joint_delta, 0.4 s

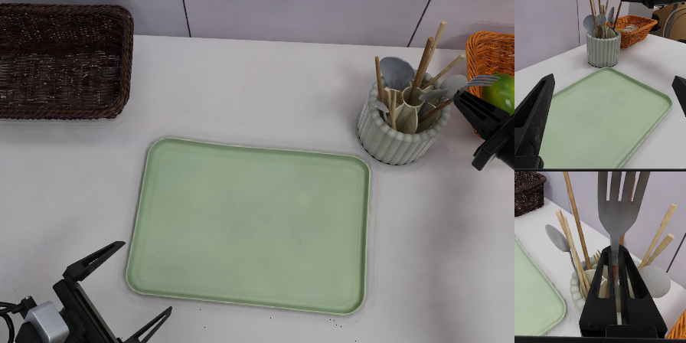R joints -5 100 -50 -44 49 -7, 432 -233 224, 70 70 -10, 71 -71 0, 6. L joints -34 47 -6 -47 -15 0, 169 171 235, 66 -75 5, -76 -66 2, 96. Camera 71 27 925, 33 2 -94, 5 -100 0

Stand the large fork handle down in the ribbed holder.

R492595632220510548494 L500500500500500500501
